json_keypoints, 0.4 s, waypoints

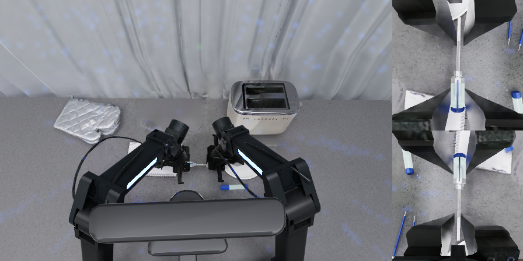R 363 -68 93, -1 38 -92, 100 -1 -1, 10. L 367 8 105, 5 -28 -96, -100 2 -6, 18. Camera 70 -19 929, 47 -1 -89, -6 -100 -2
{"right": {"points": [364.2, -113.7, 203.8, 348.4, -67.9, 93.0, 378.4, -68.2, 92.7]}, "left": {"points": [361.1, 41.1, 219.9, 348.1, 7.8, 103.8, 386.0, 7.3, 105.9]}}

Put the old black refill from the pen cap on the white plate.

{"right": {"points": [365.7, -113.8, 205.0, 355.9, -67.7, 94.2, 376.1, -68.0, 94.1]}, "left": {"points": [361.1, 41.1, 219.9, 357.1, 7.7, 104.3, 377.0, 7.4, 105.4]}}
